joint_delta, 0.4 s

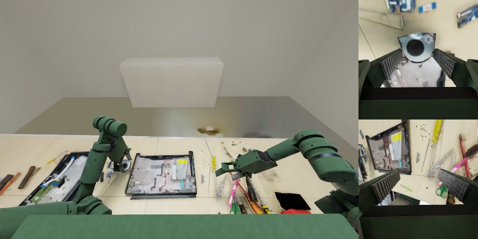R joints 139 -64 43 126 69 -99 -100, 359 -199 151, 9 45 -89, 0 -89 -45, 84. L joints -111 -106 113 -105 7 130 -105, 466 318 52, 0 0 -100, 99 -13 0, 70. Torso joints 265. Base. Camera 111 2 724, 75 1 -66, 0 -100 -1

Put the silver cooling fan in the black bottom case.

R500500500500500500500501 L522421581538547489428486 B500500500
